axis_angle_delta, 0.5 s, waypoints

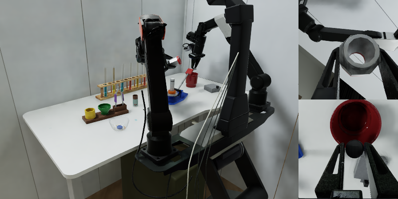R 446 -342 139, 21 1 -98, 4 -100 0, 23. L 295 -5 241, -11 -96 -27, 67 -27 69, 42. Camera -496 756 501, 73 -57 -39, -61 -79 0

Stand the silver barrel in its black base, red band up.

right position: 0.0 0.0 0.0; rotation: 0.13 -0.01 0.99 0.1; gripper: 1.6
left position: -0.6 1.5 0.5; rotation: -0.28 0.96 0.09 13.4; gripper: 3.0
